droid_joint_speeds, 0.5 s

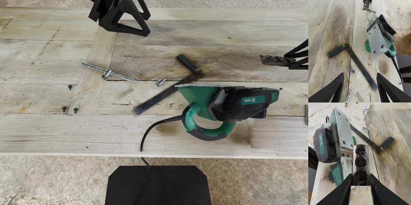R joints -74 77 78 -91 -75 70 25, 465 -306 186, 10 78 -61, 99 -12 1, 31. L joints 106 -43 -107 104 95 -31 -32, 499 43 256, 0 -75 -66, -100 0 0, 55. Torso joints 105. Base. Camera 217 24 416, 50 0 -87, 0 -100 0

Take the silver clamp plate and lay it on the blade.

[0.13, 0.22, -0.04, 0.09, 0.26, 0.09, -0.31, 0.82, 0.01, 0.00, -0.01, 0.00, 0.00, 0.00, 0.00, 0.44, 0.000, 0.000, 0.000, 0.000]
